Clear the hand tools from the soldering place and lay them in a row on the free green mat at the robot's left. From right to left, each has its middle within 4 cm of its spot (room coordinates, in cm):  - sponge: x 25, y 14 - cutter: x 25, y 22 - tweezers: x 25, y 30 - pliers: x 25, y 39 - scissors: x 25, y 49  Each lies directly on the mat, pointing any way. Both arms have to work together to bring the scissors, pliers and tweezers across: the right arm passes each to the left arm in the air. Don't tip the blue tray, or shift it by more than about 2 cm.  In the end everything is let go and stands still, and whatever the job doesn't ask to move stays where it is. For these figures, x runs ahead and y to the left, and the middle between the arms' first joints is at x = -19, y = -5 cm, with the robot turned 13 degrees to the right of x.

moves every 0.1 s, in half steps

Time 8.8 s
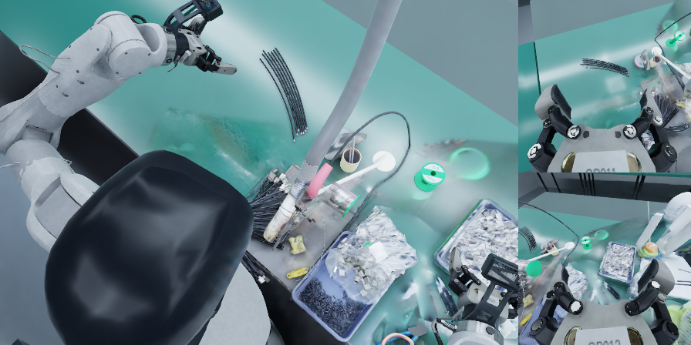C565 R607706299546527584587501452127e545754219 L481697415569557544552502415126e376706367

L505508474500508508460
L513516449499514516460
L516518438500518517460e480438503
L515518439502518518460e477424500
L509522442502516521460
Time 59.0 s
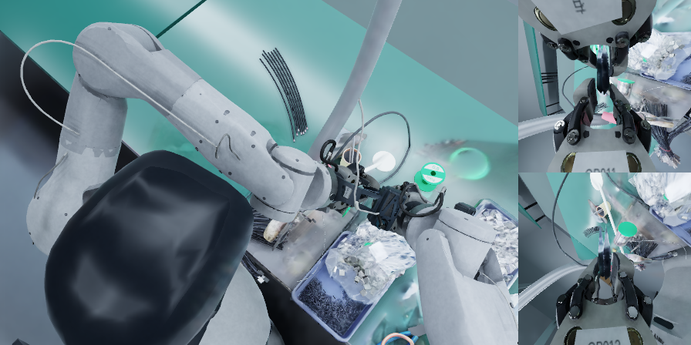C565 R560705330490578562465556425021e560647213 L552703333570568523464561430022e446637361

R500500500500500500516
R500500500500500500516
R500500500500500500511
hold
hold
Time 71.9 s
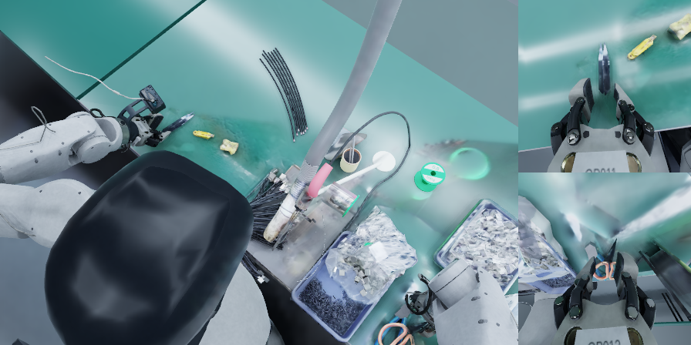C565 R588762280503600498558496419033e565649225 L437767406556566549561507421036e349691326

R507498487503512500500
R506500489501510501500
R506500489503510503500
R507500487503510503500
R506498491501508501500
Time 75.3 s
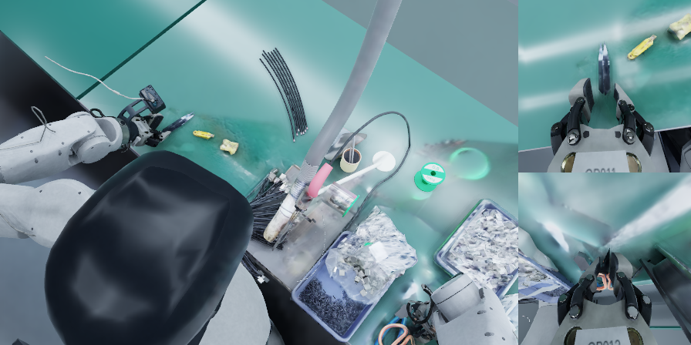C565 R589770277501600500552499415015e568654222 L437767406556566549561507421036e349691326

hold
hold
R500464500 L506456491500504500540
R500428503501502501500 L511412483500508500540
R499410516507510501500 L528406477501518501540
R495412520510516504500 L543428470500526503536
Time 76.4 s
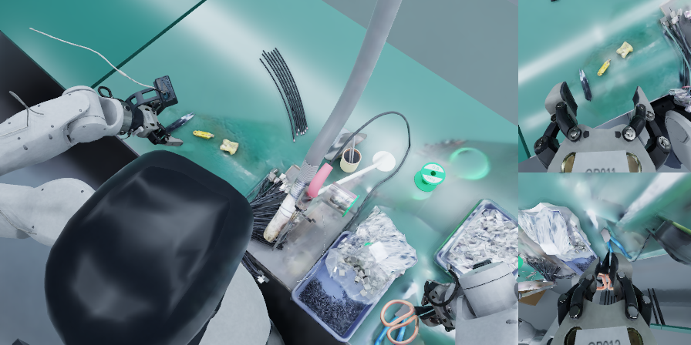C565 R585741284494599511534513407015e560647212 L449745395566569529536505407104e349687326

R489450528510514504500 L528476483500516503500
R486456531510514504500 L529474484500516503500
R479454541513520507500 L538468475499522501500
R488466530511512503500 L527476484500514500500
R489476526509510503500e480476512 L527476484501514501500
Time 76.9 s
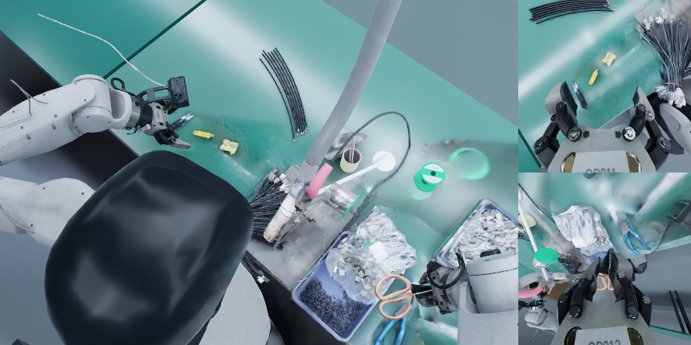C565 R581731292491597522520523405015e558646210 L457739389568571518521505402104e351686333

R483476531509514506500e478468520 L536470474497522503500
R485474533507514504500 L545462471499526501500
R483476534507516504500 L542462477500524503500
R481474537510516504500e479476516 L542462474500524503500
R478476537510514504500e472470520 L543462473501524501500
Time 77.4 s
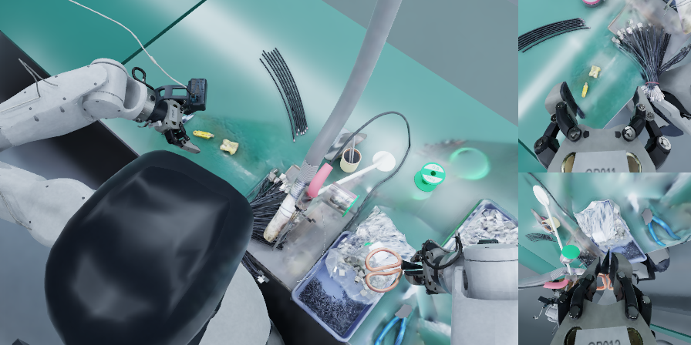C565 R576725302490594531504532405015e553640213 L467731381569573501499503400104e355685344

R485476533507514504500 L542464471503522500500
R483476534509514506500 L541464470503522500500
R482474536510516504500e473474519 L541464470504520501500
R479474536510516504500e464468523 L541462470506520500500
R482476533507514504500 L541462467507520498500
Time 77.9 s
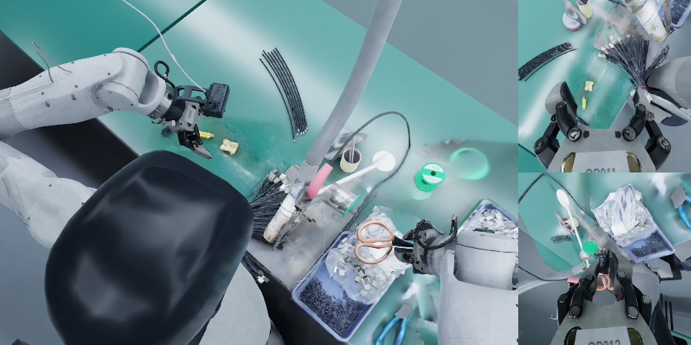C565 R571718311490591541489540409015e547635218 L478722373568573490480505402104e361682355

R482476533507514504500 L541464467508518500500
R481474537510514504500 L541464464510516498500
R481474537510514504500 L539464463510516498500
R479476536509514506500e465476522 L538466461510516498500
R479474536509514506500e462476525 L539466463513516498500
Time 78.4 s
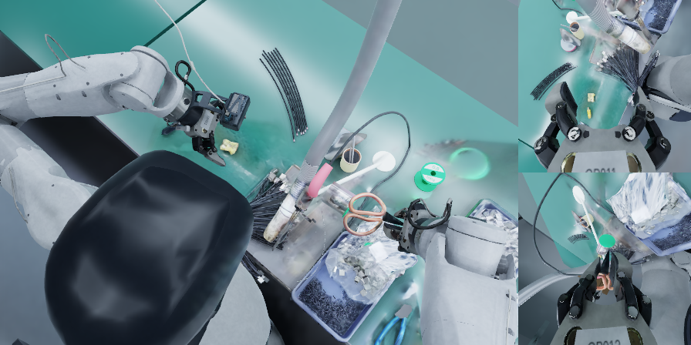C565 R565712321491586550473546415015e541631222 L488714363566574487466513407104e369679364

R483476534509516503500 L538466461514514497500
R482476536509516503500 L536464460514514497500
R479476536507514504500 L538466458514514497500
R479474536510514504500 L539466460515512496500
R489484520507508501500 L540470461515510496500
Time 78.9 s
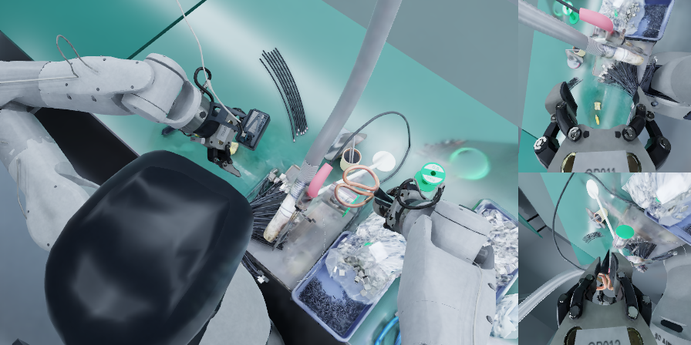C565 R561706330495581558460551424015e535627226 L497705354567573488457526413104e380673372

R496496504 L542470463515510496500e558490535
L545472463517508497500e566490536
L548474463514506497500
L549478464517504497500
Re508504494 L550478468517502497500
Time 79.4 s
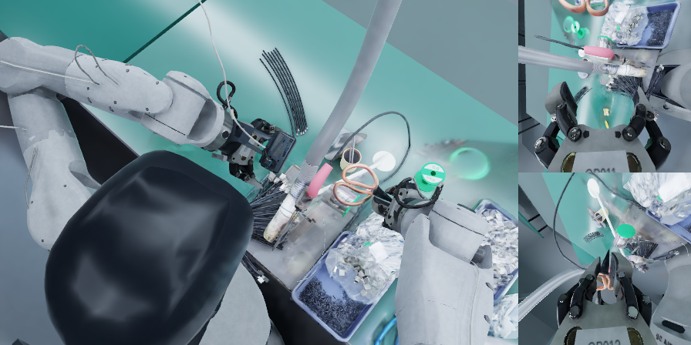C565 R561705330496581558460552424015e534627226 L509700345568573496454539420104e397668379

Re510504493 L553482468517500497500
L555482472517496497500
L555490472518496498500
L556492474518494498500
L556496477517492500500
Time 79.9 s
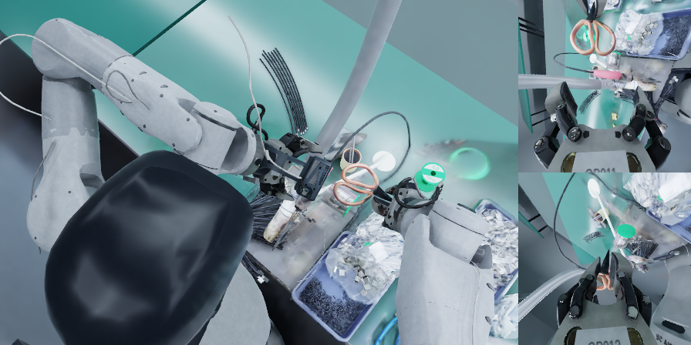C565 R561705330495581558460552424015e535627225 L523696338570571511459552425104e419659380

L558496478518490498500
L534498488510494498500
L530500490508494500500
L537498494510490498500
L537500485511492500500
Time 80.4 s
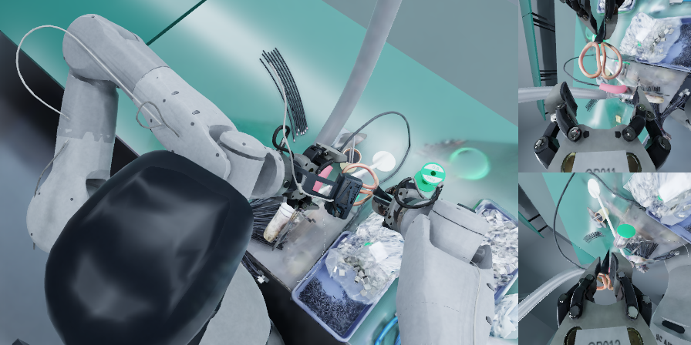C565 R561705330495581558460552424015e536628225 L534695334570568523465561429104e435652376

L520500494506496500500e521468476
Re511504494 L517500497506498500500e511466477
Re511506494 L518498501507494498500
L518500496506494500500
L514500497506496500500
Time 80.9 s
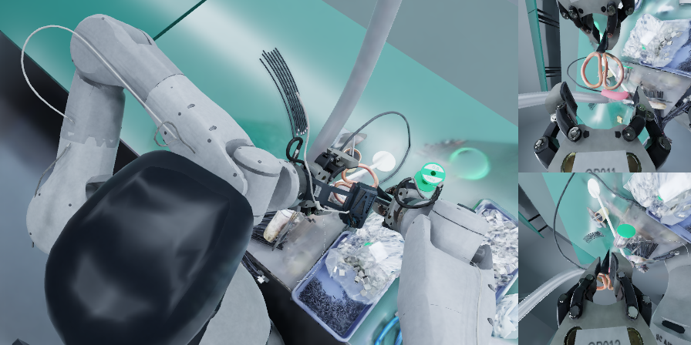C565 R561705330495581558460552424015e537628224 L538695333569566529468564431104e441646370

L514498500e508476480
L511500500503498500500e507474479
L511498503504496499500
L511500497504496499500
L510500498
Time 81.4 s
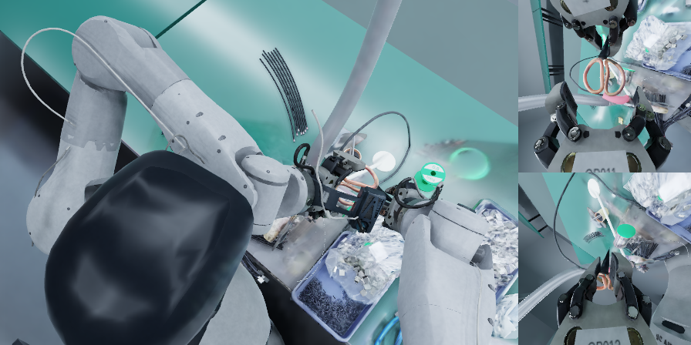C565 R561705330495581558460552424015e537628224 L541695332569565532470567432104e443642366

L504500501
Le497488492
Le497488492
hold
hold
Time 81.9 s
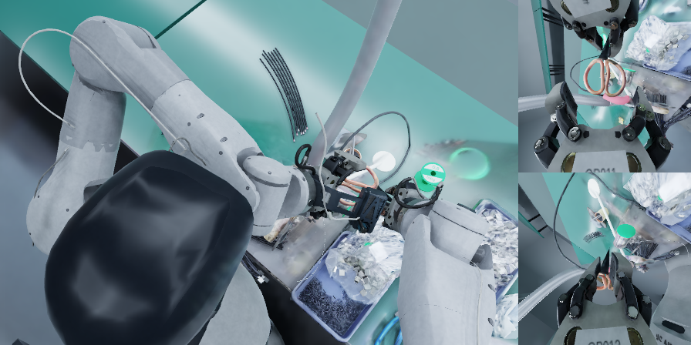C565 R561705330495581558460552424015e537628224 L541695332569564533470567432104e443641365

hold
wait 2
L509510506
L516518510499498499500
L517522511
L510514507
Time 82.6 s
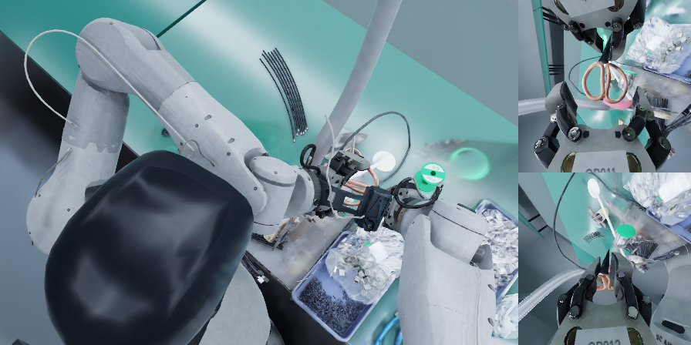C565 R561705330495581558460552424015e537628224 L544698334569564533471567431104e445642365

L507512507
L509510506497498500500
L509512506
L509512506
L507512507
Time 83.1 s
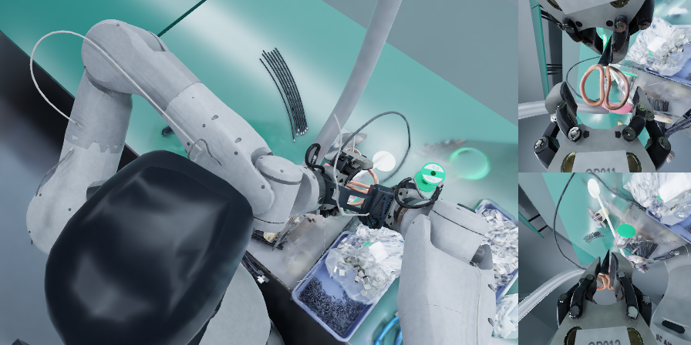C565 R561705330495581558460552424015e537628224 L546700335569565533472566430104e446643366

L509512508
L507508504
L501506501
L500502500
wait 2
L500502500500500500494
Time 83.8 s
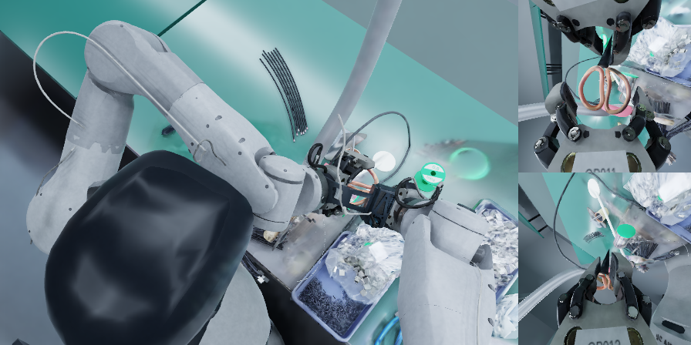C565 R561705330495581558460552424015e537628224 L547702336569565533472566430104e447644366

L500500500500500500494
L500500500500500500488
L500500500500500500488
L500500500500500500488
L501498501499500499488
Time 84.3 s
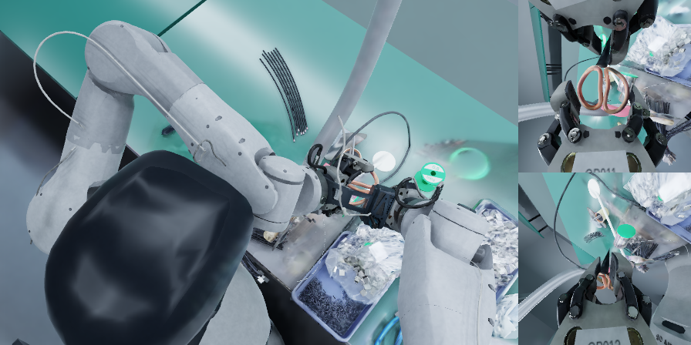C565 R561705330496581558460552424015e537628224 L547702335569565533471566430091e447644366

L501498501499500499494
L501498501500500500494
L501498501500500500494
L501498501500500500504
hold
hold
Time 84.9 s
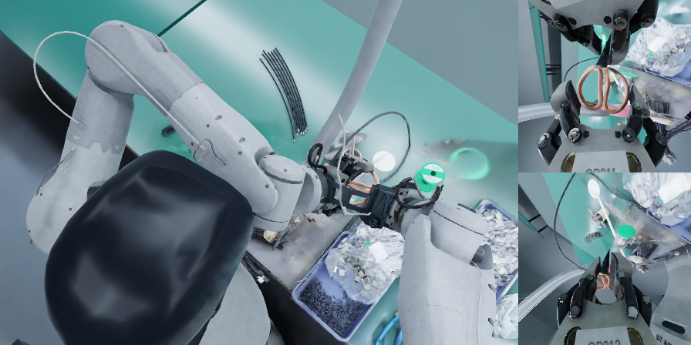C565 R561705330496581558460552424015e537628224 L547702335569565532471565430091e447644366

R499500499500500500522
R499500499500500500522
R500500500500500500515
hold
hold
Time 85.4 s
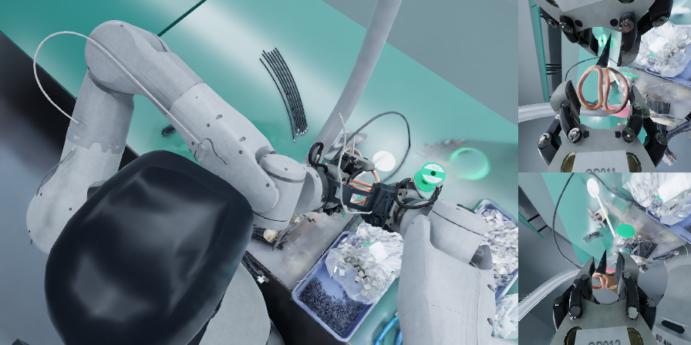C565 R560706330495581558460552424036e537628223 L547702336569565533472565430091e445644367

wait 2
R514496486 L473498505494504500500
R528492471 L446494509487510502500
R535492464 L435492512483512503500
R535492464500500500500 L437492511484512502500
R533500463497494497500 L437494511484512502500
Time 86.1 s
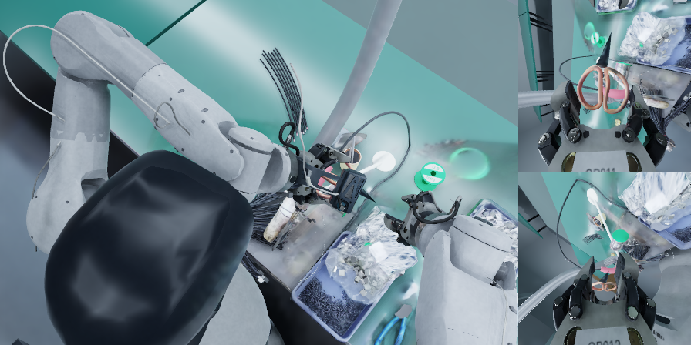C565 R567704323495582557462551423036e540631218 L534700338570569518464557426091e429649374

R533504463497492497500 L435494509485512504500
R525516466494486494500 L437494514485510504500
R518526470491478492500 L438494515484510502500e414550520
R511532474490476493500 L438500518484508502500e415556515
R510534479490476493500e512502514 L438504521483506503500
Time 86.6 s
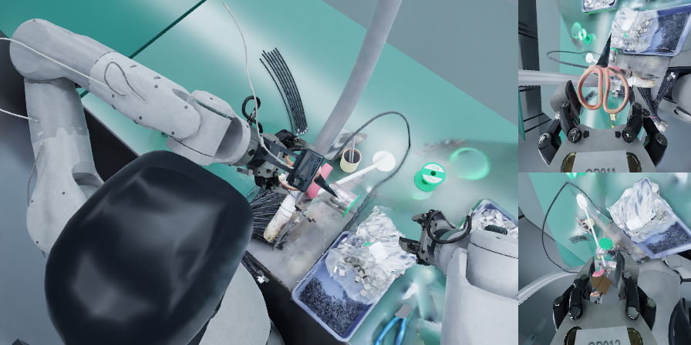C565 R572710314491586550480548414036e546635214 L518699342569572502455546423091e407659379

R510534479490474493500e505496521 L441506523482502502500
R514536474489476492500 L442508528482500502500
R512536476490476490500 L444514529483500503500
R510536479490476490500 L445518533483496503500
R508536477489476492500 L448524533483494503500
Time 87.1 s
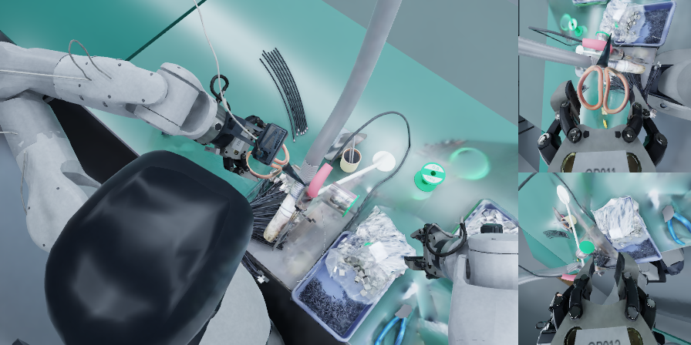C565 R575718308489592539505539408036e549636218 L503702349568573491454533418091e387669375

R510534476489474492500 L451528536483492503500
R511534477489474492500 L452532537482490504500
R511536477489476492500 L457534539483488506500
R510538476489476492500 L461536540485486504500
R510536473489474492500 L461536540485486504500
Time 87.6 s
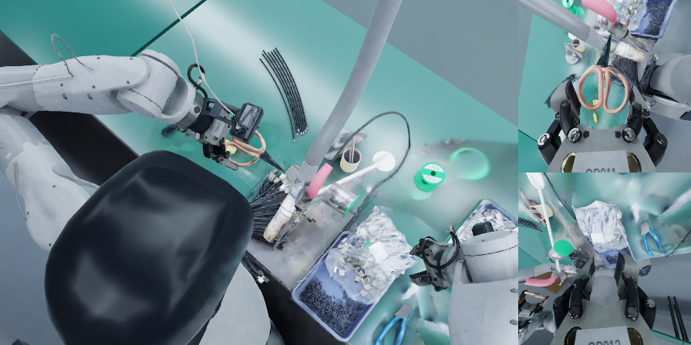C565 R578726303489595528528530409036e551636222 L493708358567573487460521411091e374676368

R511536474489474492500 L460536542485486504500
R510536476489476492500 L460536542486486503500
R508536474489476492500 L458536543487486504500
R508536474489474492500 L457536542487486504500
R508538474489474492500 L457534542489484503500
